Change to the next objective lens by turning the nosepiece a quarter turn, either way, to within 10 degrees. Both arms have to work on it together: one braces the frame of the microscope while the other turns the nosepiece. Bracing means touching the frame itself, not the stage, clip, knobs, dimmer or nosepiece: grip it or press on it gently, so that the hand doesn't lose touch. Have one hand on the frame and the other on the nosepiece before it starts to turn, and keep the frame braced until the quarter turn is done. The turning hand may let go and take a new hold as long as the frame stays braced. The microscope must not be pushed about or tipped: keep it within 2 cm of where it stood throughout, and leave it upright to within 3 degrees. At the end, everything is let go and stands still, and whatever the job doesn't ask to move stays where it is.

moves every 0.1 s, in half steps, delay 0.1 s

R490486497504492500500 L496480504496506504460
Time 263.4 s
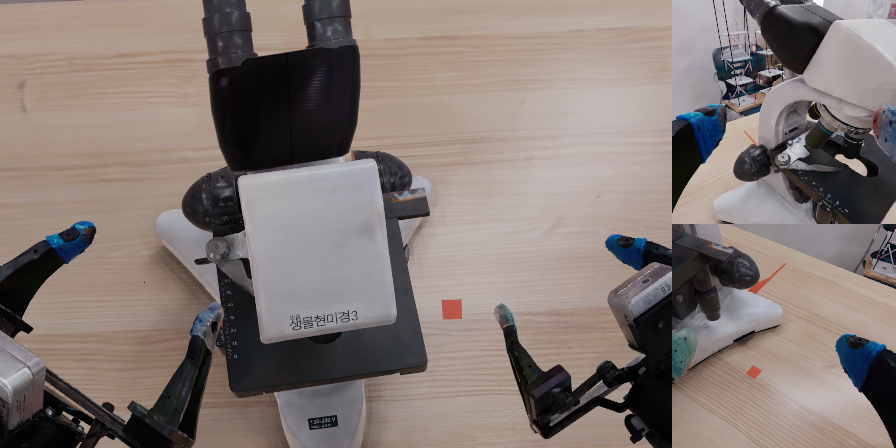C564 R542654317451531581584490554093e574618224 L473629308555487583583500445093e440619214

R478474495508484500500 L490460507494512508460
R462460492512474501500 L493434514493518512460
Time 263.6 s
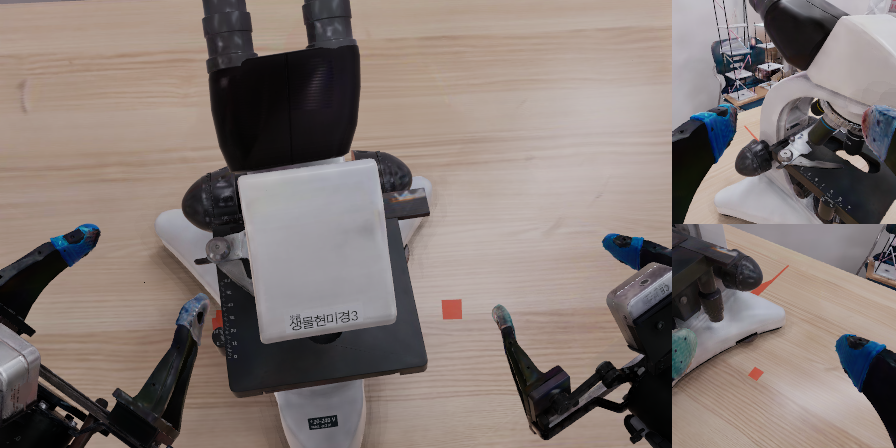C564 R540653316448530580582489556093e575617225 L472627309556490582582499443070e438618214

R453458489514470501500 L497426518489522515460e415440539
R445462487516470501500 L513424523489524517460e408436561
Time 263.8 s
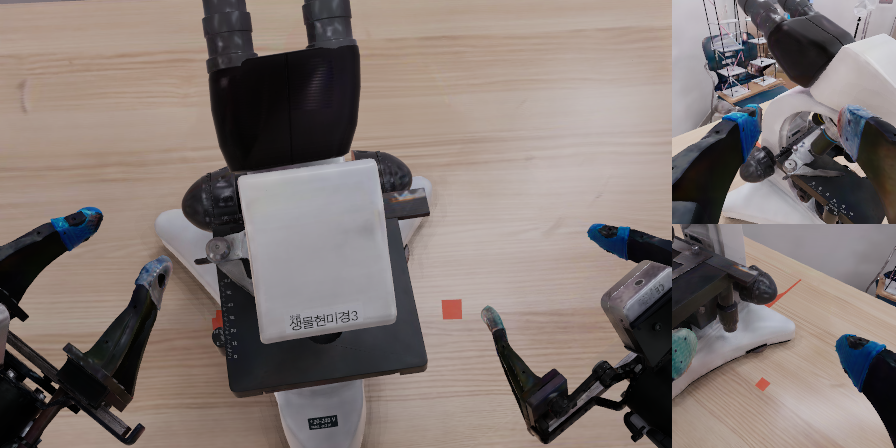C564 R537649315441526577576487563093e576616225 L471621311561495579579499439040e432614217

R443468486514470503500 L526436530489526519468
R460478492508480502500e526492526 L521458517495516512484
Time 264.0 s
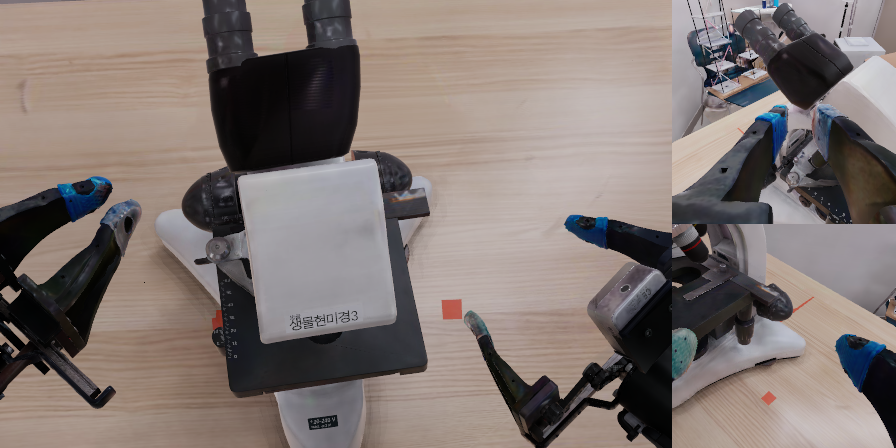C564 R532645314434523572570483570093e578616227 L472614314567503574574500433008e423608223

R460484494510480503500e526494530 L531470524497514512500
R447486489512474501500 L548480533489518511500
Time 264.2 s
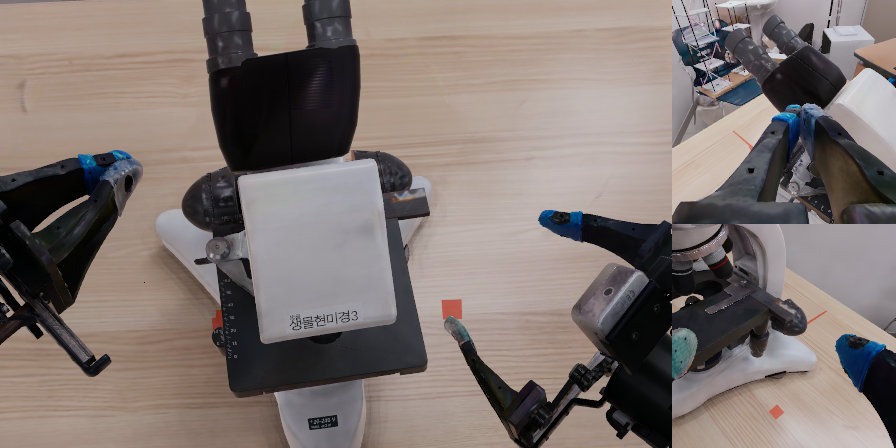C564 R528643313429520567564481574093e580616229 L474610316570507571571502429000e418604230

R458490491508482500500 L543484523493518512500
R464494494508484502500 L537498518495514512500
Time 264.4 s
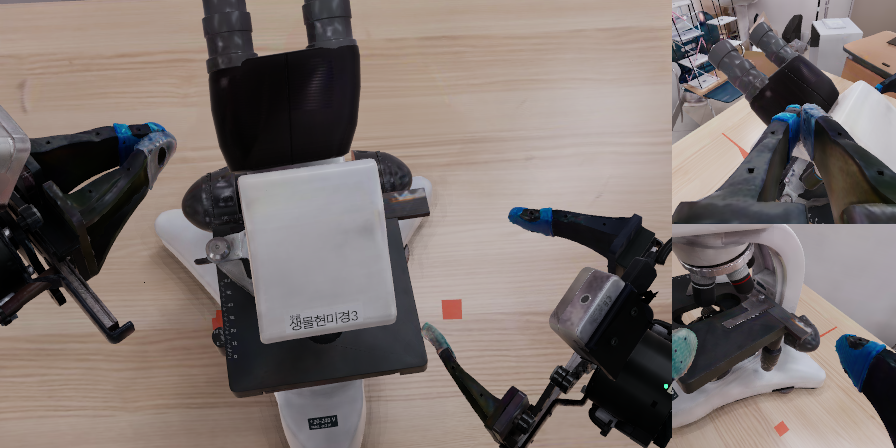C564 R523642312424517562559478578093e581616232 L479608319575512565565502424000e414598238

R462496492510482503500 L537504522494512508500
R464498494508484502500e512504533 L537512518491514513500
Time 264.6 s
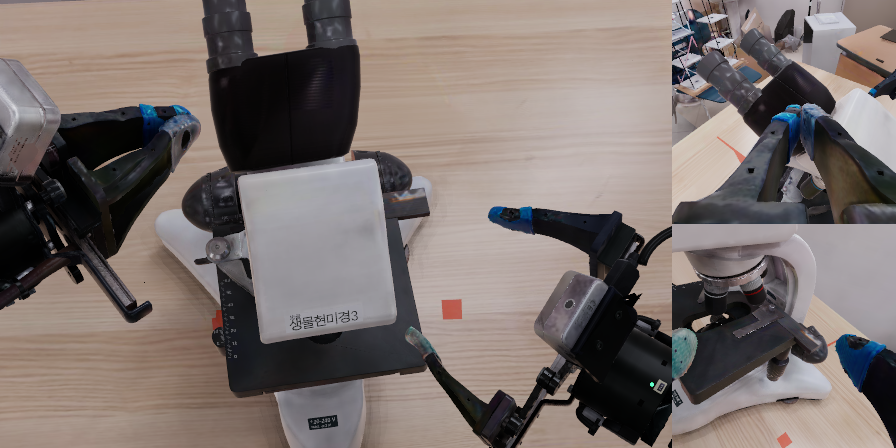C564 R519641311420515558554476581093e581617233 L483607321577514562563502422000e412588246

R474500496504488500500e514500529 L529514514491510511500e514432565
R478500497504490500500 L523510509494508506500
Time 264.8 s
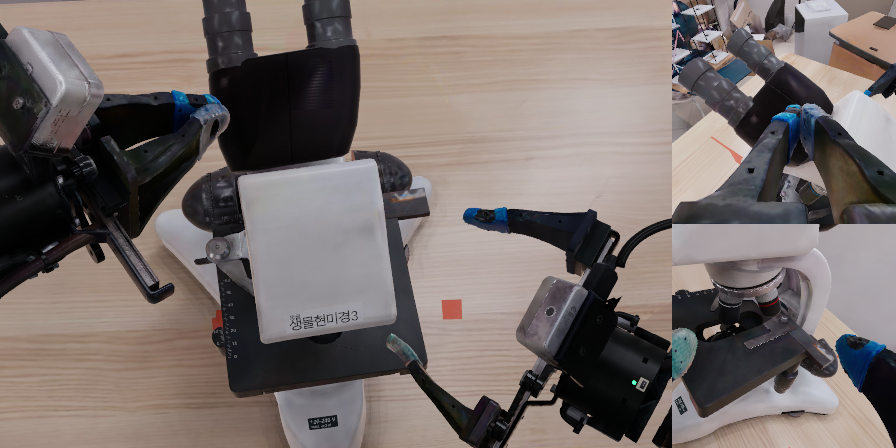C564 R516641310417513554550474583093e582618236 L486608323579520558559503419000e412576255

R482500497504492500500 L519506509496506502500
R484502497504492500500 L515506509496506502500
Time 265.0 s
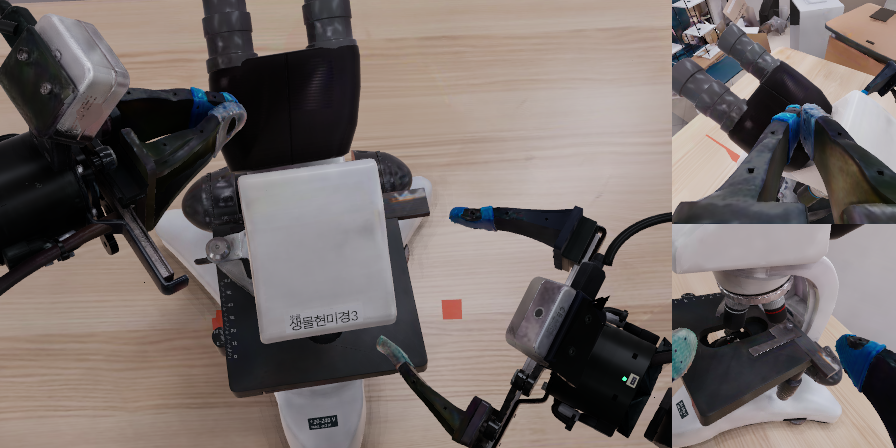C564 R514641310415512552547473584093e582618238 L489609324580522556557502418000e413573259

R486500497502494500500 L514504507496504502500
R486500499502494502500e507500518 L514502507498504502500
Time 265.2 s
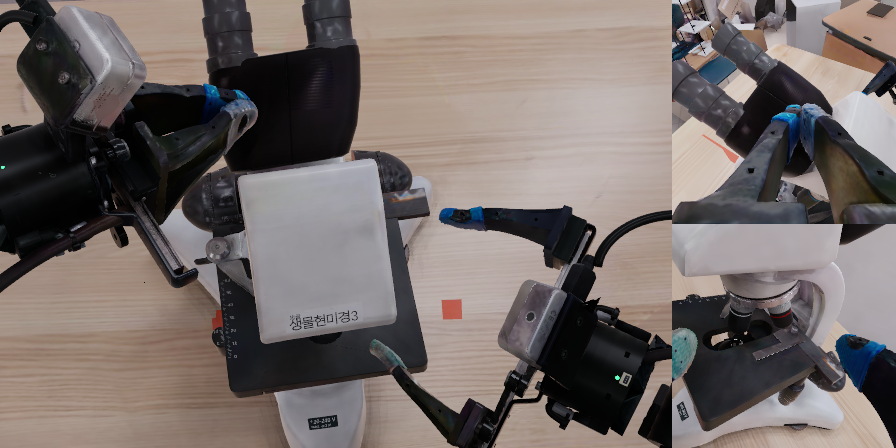C564 R513641310414512550545471585093e582619239 L490610324581524554555502417000e415572262

R488500497502494502500e509498519 L514502505498504502500e501506514
R492502500 L510502507e499512510
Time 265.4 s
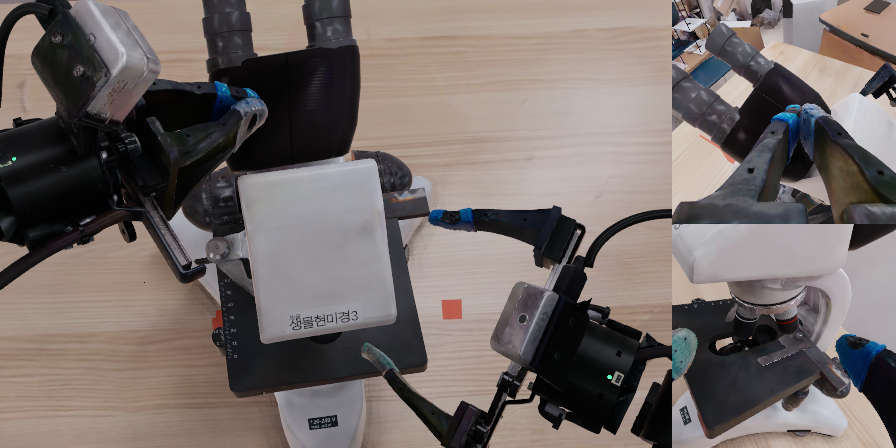C564 R511641309413511547543471586093e583619240 L491610325581525552554502416000e415571264

R492502500502496500500 L510500507496502498500
R494500502 L504500504
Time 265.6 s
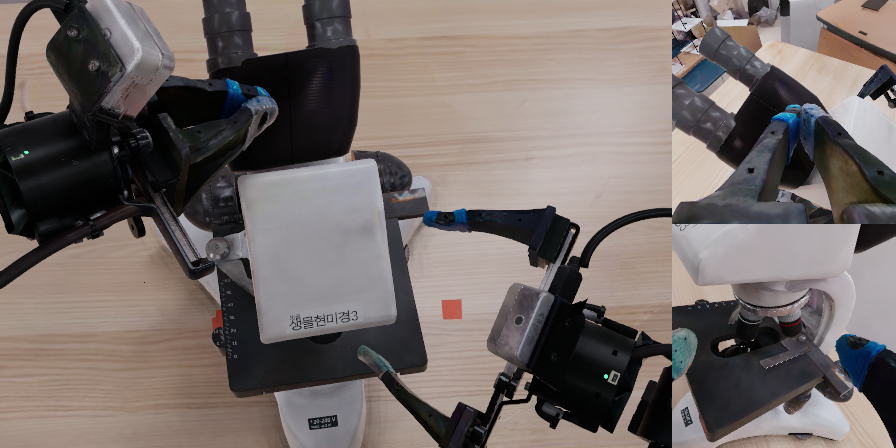C564 R510641309412511546542471586093e583619241 L492610325582526552553502415000e415571265

hold
hold
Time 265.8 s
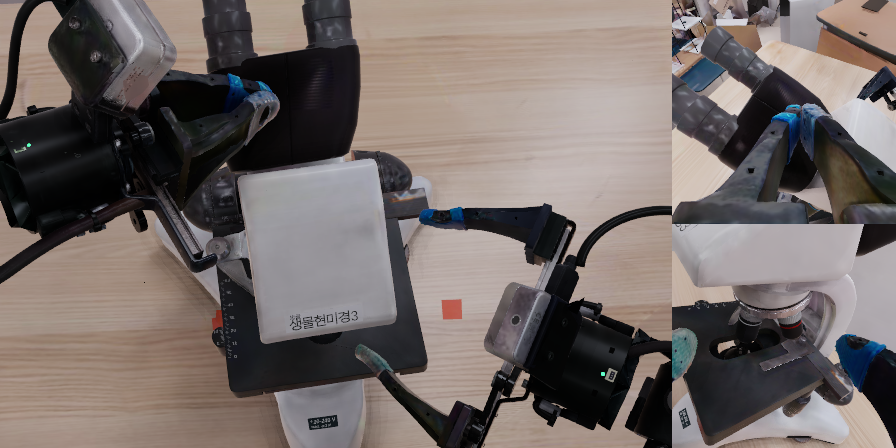C564 R510641309412510546541470586093e583619241 L493610326582526551553501415000e416571266

hold
hold
hold
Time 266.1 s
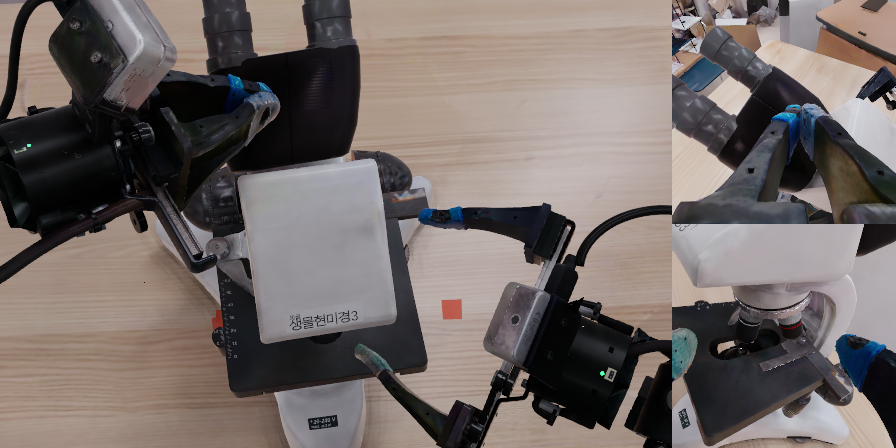C564 R510641309412510546541470586093e583619242 L493610326582526551553501415000e416571266

hold
hold
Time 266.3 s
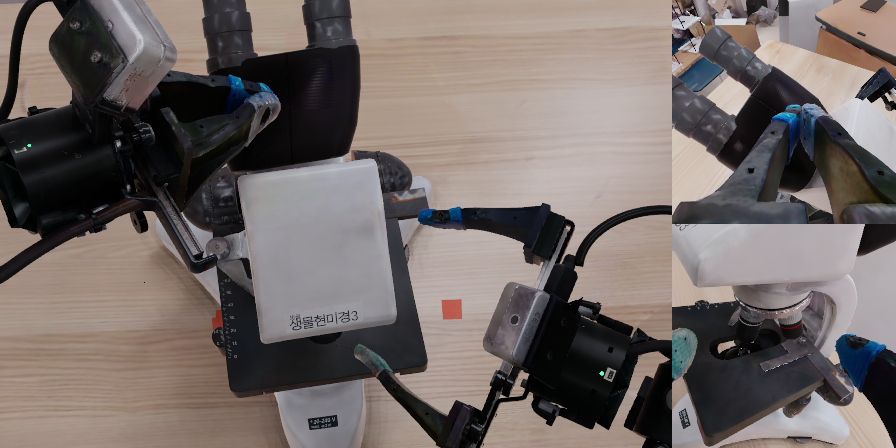C564 R510641309412510546541470586093e583620242 L493610326582526551553501415000e416571266

R488502507 L504510504
R473502514 L506518508
R465500518 L506524508
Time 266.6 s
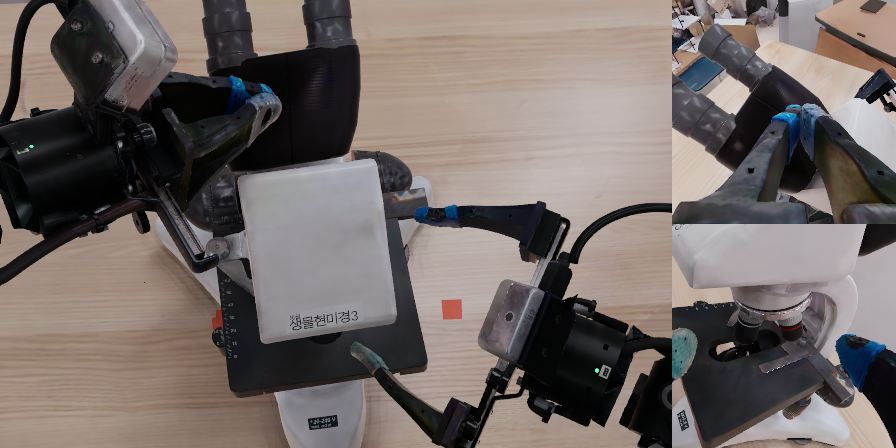C564 R509641310412510546541470586093e582621242 L493611326582526551553500415000e416571267

R463500518 L506524506
R467502516 L504522504e499520512
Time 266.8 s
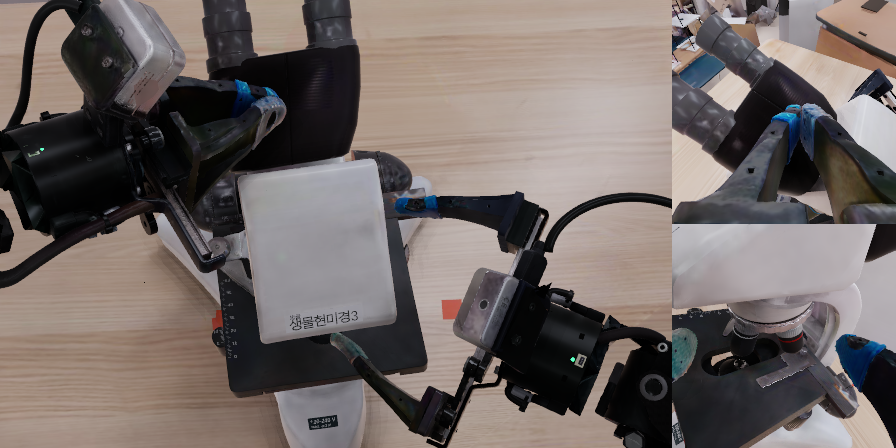C564 R505642312412510546541470586093e580624244 L494614327582526551553499415000e417572269

R471500514500498500500e490516527 L502520502e496522508
R477502511498498500493e497508524 L498522502
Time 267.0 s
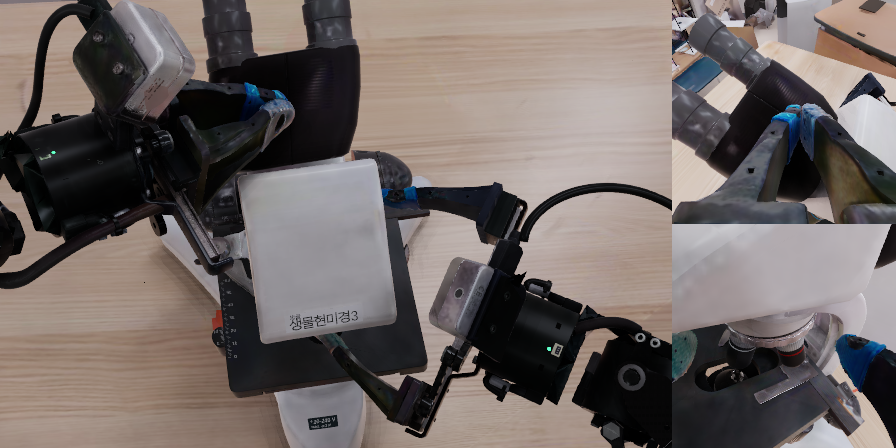C564 R502642314412510545541470586093e578626246 L495614327583524550552500414000e417573271

R483500509500498500493 L496524502
R492502506500500500461 L494524502498498506500
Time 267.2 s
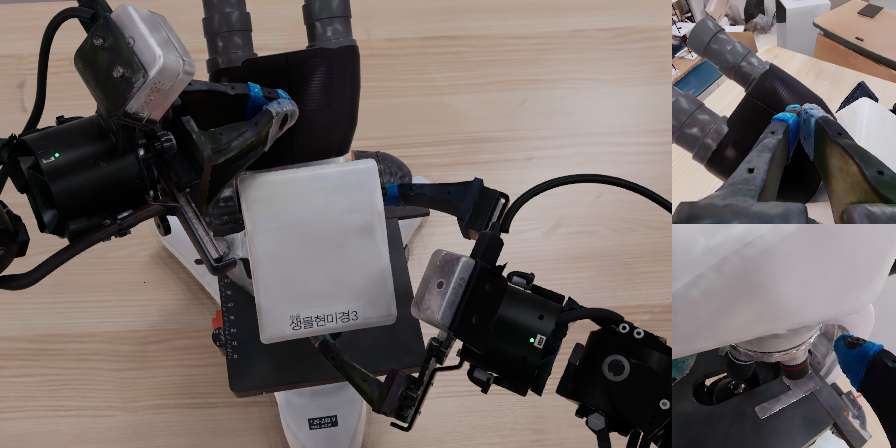C564 R500642314411510544540471587089e578627248 L495614327583522551552500414000e417574271

R496498502500500500465 L492524502498498508500
R498500500500500500478 L492524502496498508500
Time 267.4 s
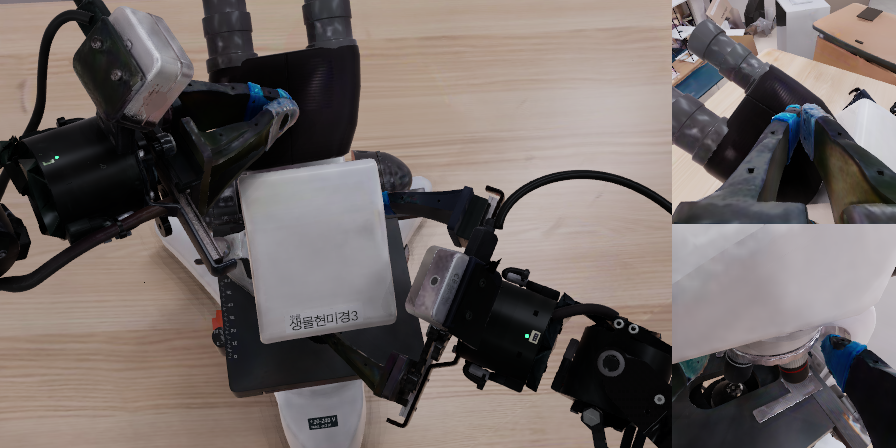C564 R499642315411510545540470587070e577627249 L495614327584521551552501414000e417575271

R496502498500498500487 L492524502496498508500
R496502496498512504487 L492524502494496508500
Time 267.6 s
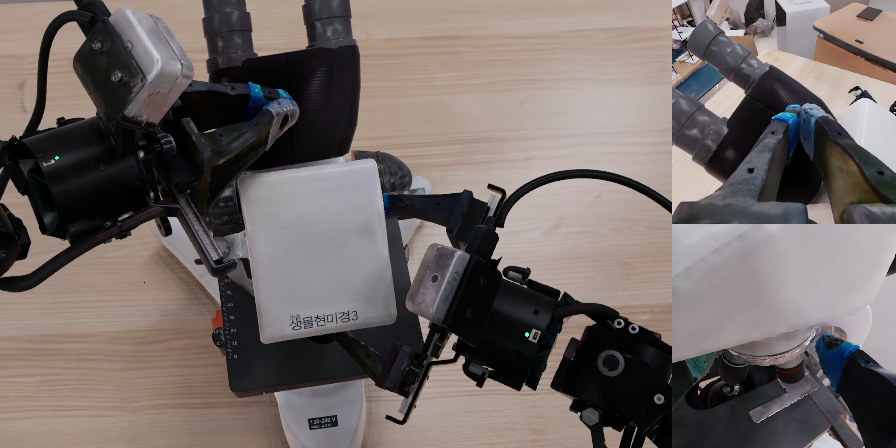C564 R499642316411510545541470586066e577627249 L495614327584521550551501414000e417575271

R496502496497524510487 L492524502494496508500
R494500496497534514490 L492524502496498508500
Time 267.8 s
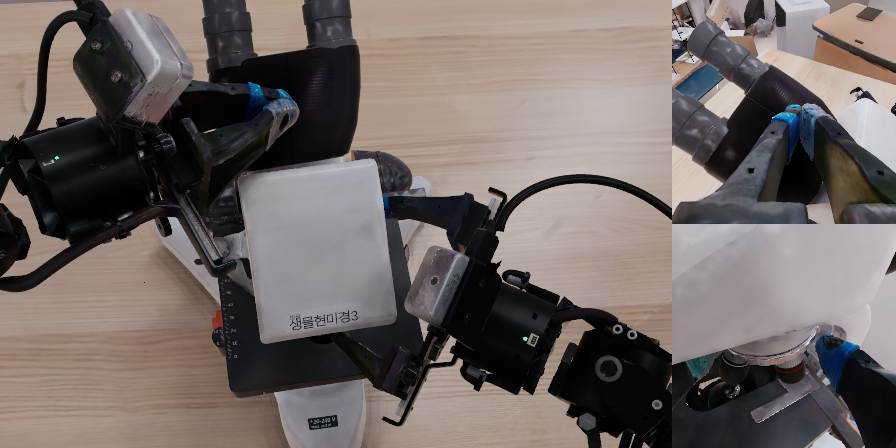C564 R499642315413508549545471584066e576628247 L495614327584521550551501414000e417575271

R494502494495536514490 L492524502496498508500
R492502494495540514490 L492524502494496508500
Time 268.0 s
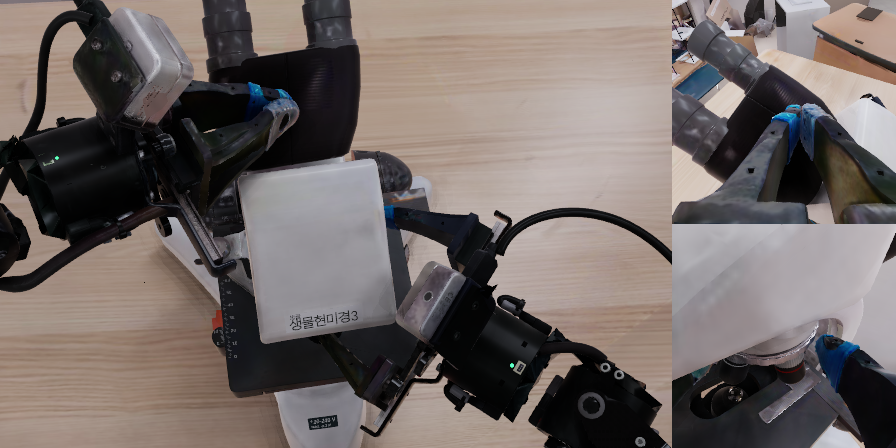C564 R499642315420505559556474578066e573628242 L495614327584521550551501414000e417575271

R492502494495540514490 L492524502494496508500
R492502496495536514490 L492524502496498508500
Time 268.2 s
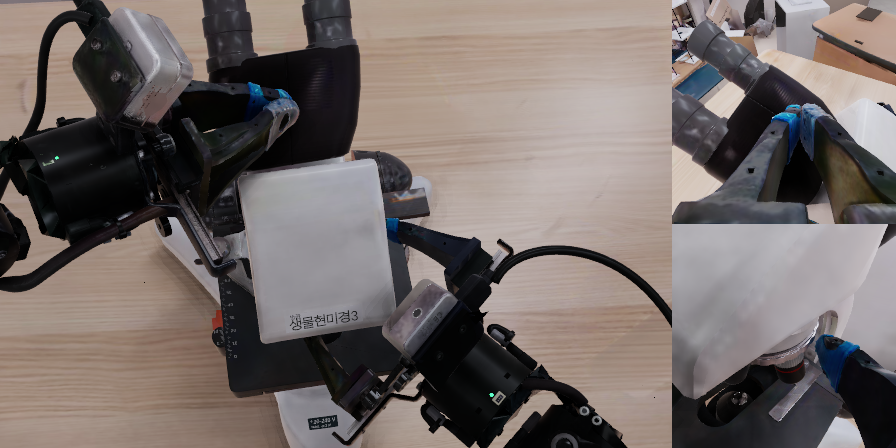C564 R499642315429502570568478570066e569629237 L495614327584521550551501414000e417575271

R492502496495530512490 L492524502496498508500
R494500498498518508521 L492524502494496508500
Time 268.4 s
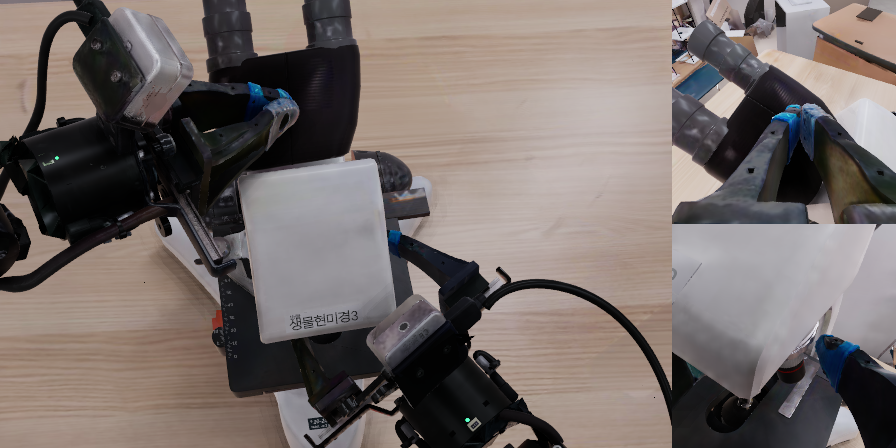C564 R499642314438499579577482561066e565630233 L495614327584521550551501414000e417575271

R494500500498506502521 L492524502494496508500
R498500500500488496515 L492524502496498508500
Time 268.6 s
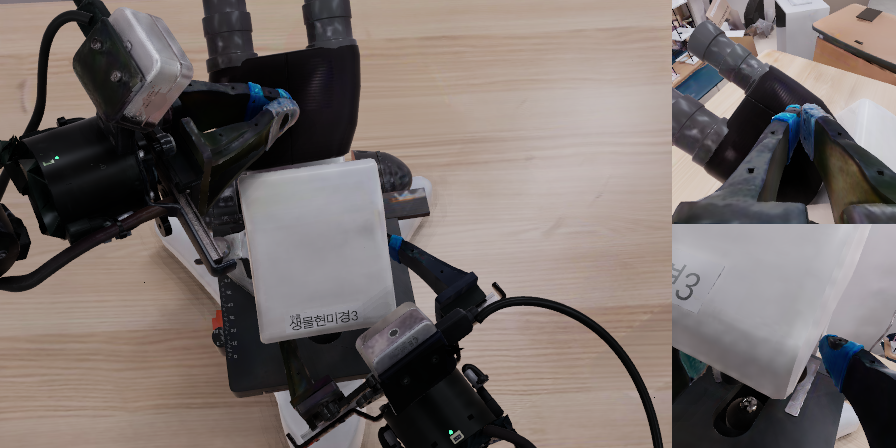C564 R499642314442499582581484557077e562630231 L495614327584520550551501414000e417575271

R502498502502474492500 L492524502496498508500
R506496504505466486500 L492524502494496508500
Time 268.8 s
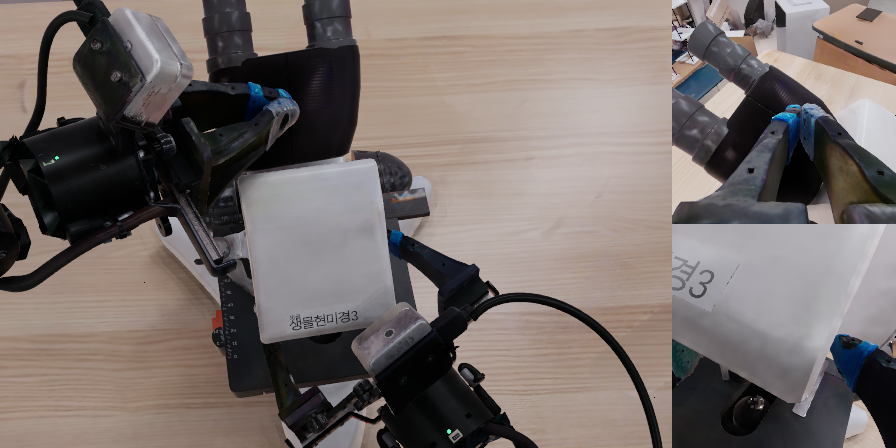C564 R497643313437500578577484562085e564630232 L495614327584520550551501414000e417575271

R508494506505464484500 L492524502494496508500
R506494506505462484500 L492524502495498510500
